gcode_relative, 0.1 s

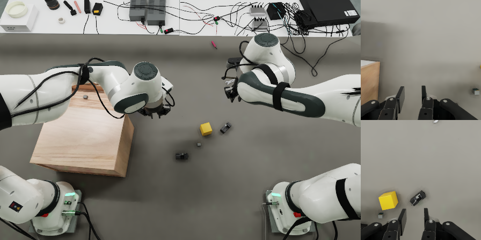R 401 -273 238, -3 1 -100, 10 -100 -1, 31. L 336 83 200, 3 1 -100, 4 -100 -1, 30. Camera -54 -17 1074, 39 -1 -92, 0 -100 1

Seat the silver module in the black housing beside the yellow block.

T1 G91 G1 X-4.1 Y4.0 Z-3.7 A0.0 B0.0 C0.0 S31.5
T2 G91 G1 X3.5 Y9.9 Z5.1 A-0.2 B-0.1 C-0.1 S30.9
